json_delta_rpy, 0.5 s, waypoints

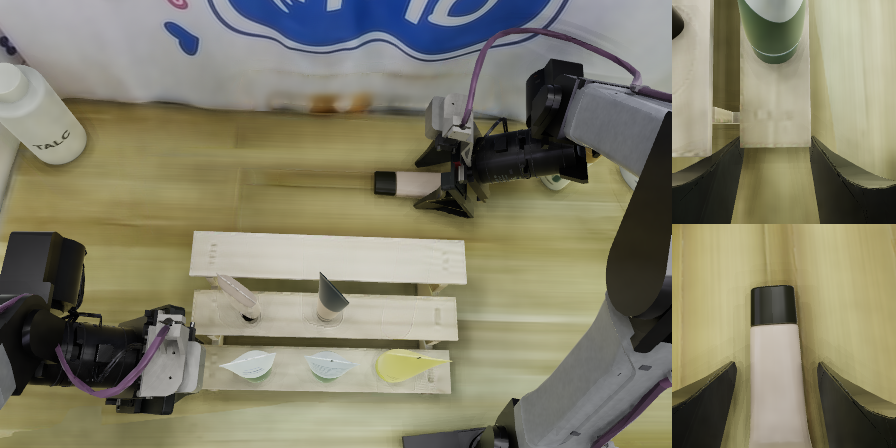R 348 -196 19, 15 82 -55, 98 -19 -1, 59. L 137 105 41, -11 -79 -61, -99 13 2, 48. Camera 89 -10 658, 31 -10 -95, -10 -99 7

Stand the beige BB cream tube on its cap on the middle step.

{"right": {"position": {"x": 0.3, "y": 0.5, "z": -0.1}, "rotation": {"roll": 0.1, "pitch": 0.0, "yaw": -0.1}, "grip": 0.31}, "left": {"position": {"x": 0.0, "y": 0.0, "z": 0.1}, "grip": 0.41}}
